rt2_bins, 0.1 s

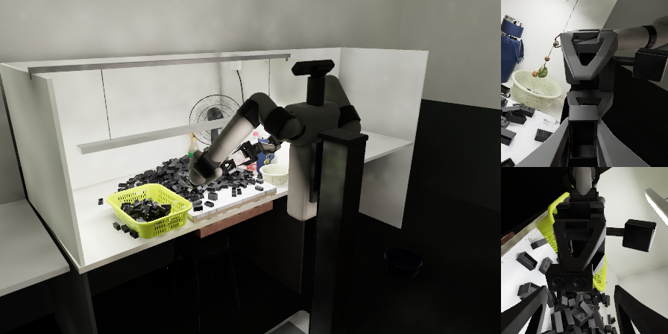R 447 -12 194, 2 97 -23, 50 18 85, 57. L 444 21 182, 3 -99 13, -88 4 47, 21. Camera -848 990 753, 72 -60 -34, -64 -77 0

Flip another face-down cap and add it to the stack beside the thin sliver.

0 129 124 129 128 136 120 90 126 131 128 136 120 124 211
